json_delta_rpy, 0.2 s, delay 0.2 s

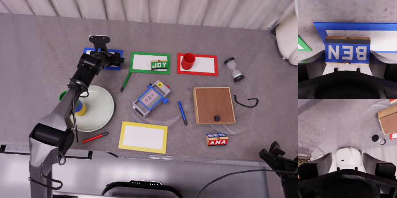R 222 -424 195, 68 -38 -63, 49 87 1, 66. L 612 172 42, 64 -2 -77, 2 100 -1, 72. Camera 152 -26 762, 35 1 -94, 5 -100 1

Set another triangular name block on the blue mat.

{"right": {"grip": 0.79}, "left": {"position": {"x": -0.2, "y": -0.1, "z": 1.0}, "grip": 0.37}}
